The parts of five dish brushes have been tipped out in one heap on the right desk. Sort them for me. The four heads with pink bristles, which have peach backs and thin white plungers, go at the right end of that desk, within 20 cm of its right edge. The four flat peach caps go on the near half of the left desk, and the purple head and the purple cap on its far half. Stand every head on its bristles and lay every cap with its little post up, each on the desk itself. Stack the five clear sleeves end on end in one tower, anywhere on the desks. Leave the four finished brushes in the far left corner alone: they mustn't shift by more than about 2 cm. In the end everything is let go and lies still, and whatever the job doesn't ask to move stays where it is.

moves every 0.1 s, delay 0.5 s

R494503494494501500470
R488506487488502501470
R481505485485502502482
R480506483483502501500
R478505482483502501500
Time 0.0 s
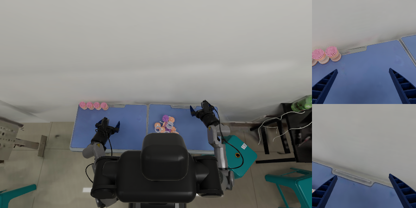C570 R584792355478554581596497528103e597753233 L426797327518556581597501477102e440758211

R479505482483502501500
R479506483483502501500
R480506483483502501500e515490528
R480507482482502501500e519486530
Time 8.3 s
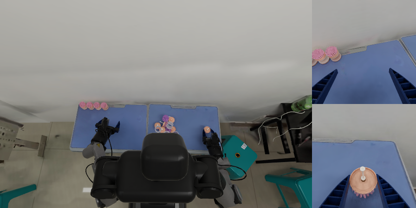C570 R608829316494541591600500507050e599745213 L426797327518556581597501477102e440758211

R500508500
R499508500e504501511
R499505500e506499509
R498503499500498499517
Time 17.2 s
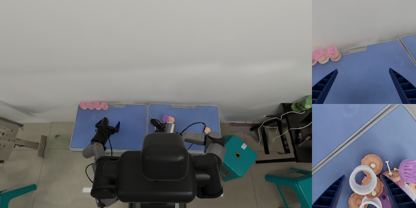C570 R511829317474591532566493575065e589746277 L426797327518556581597501477102e440758211

R500494500
R501487499
R500472501
R499462502
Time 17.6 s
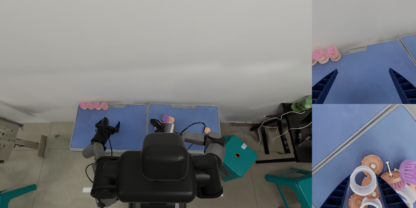C570 R510829317474591532566493575048e589746277 L426797327518556581597501477102e440758211

R498473504
R498490503
hold
hold
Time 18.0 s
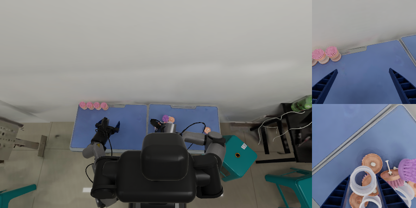C570 R511826316474591532566493575048e589745277 L426797327518556581597501477102e440758211

hold
R513493506
R525488511
R532490517
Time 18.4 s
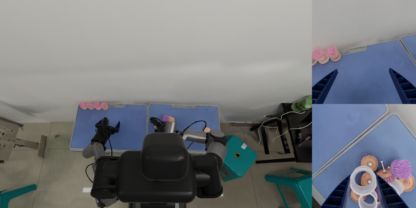C570 R510818317474591532566493575048e591742279 L426797327518556581597501477102e440758211

R532495516500500501490
R534498516499500501490
R536499517
R536499517499501500490
R535500516
R536499517
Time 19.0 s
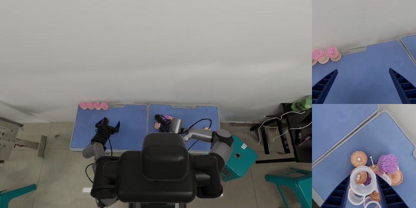C570 R520815321473591531566493575048e598738279 L426797327518556581597501477102e440758211

R535499517500500500490
R536500516499500501490
R536500517
R537499518
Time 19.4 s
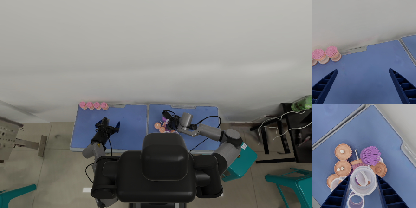C570 R533815327472591529565496576048e607731277 L426797327518556581597501477102e440758211

R535499517500501500490
R535501517
R536503518499501500490
R535504517e500501498
